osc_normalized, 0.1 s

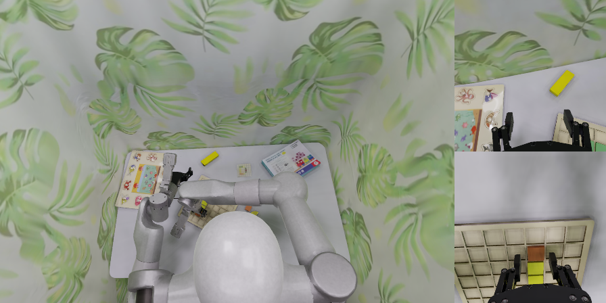R 314 145 37, 0 0 -100, 50 87 0, 39. L 463 202 174, 79 -16 -59, -18 -98 3, 71. Camera 6 23 1216, 45 -2 -89, -6 -100 -1

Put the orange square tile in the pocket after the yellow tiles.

[-0.005, -0.006, 0.053, 0.000, 0.000, 0.000, -0.13, 0.000, 0.000, 0.000, 0.000, 0.000, 0.000, -1.00]
